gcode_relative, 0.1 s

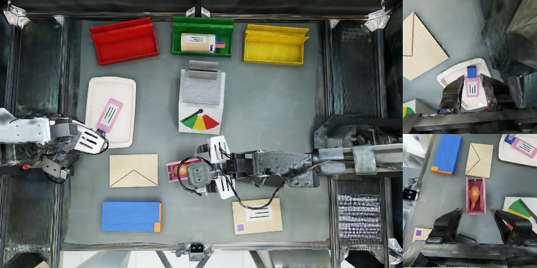R -59 -10 82, -11 57 -81, 98 19 1, 65. L 37 308 32, 2 0 -100, 42 91 1, 40. Camera -10 -1 705, 7 -2 -100, 0 -100 2

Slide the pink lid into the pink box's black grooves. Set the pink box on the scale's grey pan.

T1 G91 G1 X-0.8 Y3.7 Z-3.6 A0.0 B0.0 C0.0 S65.7
T2 G91 G1 X-0.2 Y0.4 Z-3.1 A0.0 B0.0 C0.0 S38.5
